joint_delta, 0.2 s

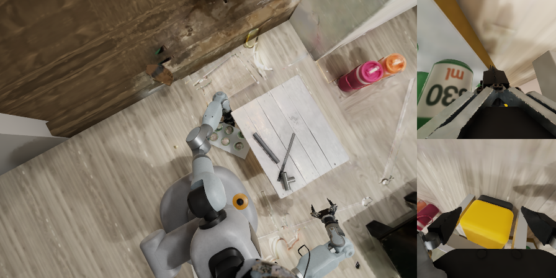R joints -42 60 18 75 145 -10 66, 534 -244 202, 32 43 -84, -93 -3 -37, 92. L joints 46 -56 -34 -30 -151 36 -71, 324 417 28, 11 -58 -81, 97 23 -3, 0. Camera 93 363 1501, 2 4 -100, 88 -48 0

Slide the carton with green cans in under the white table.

L526500492468491480492500
